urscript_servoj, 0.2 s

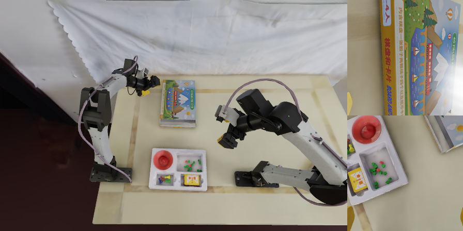R joints 45 64 79 -76 -15 -17, 137 -151 281, 14 50 -85, 92 -38 -8, 93. L joints -9 118 88 -33 37 -26, 462 176 111, 27 -65 -71, 2 -74 67, 93. Camera -160 28 935, 48 3 -88, 4 -100 -1
servoj([0.7837, 1.1177, 1.3703, -1.3345, -0.2580, -0.2997]) # right
rq_move(3) # right
servoj([-0.1589, 2.0637, 1.5438, -0.5694, 0.6438, -0.4474]) # left
rq_move(1) # left

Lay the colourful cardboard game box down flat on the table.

halt
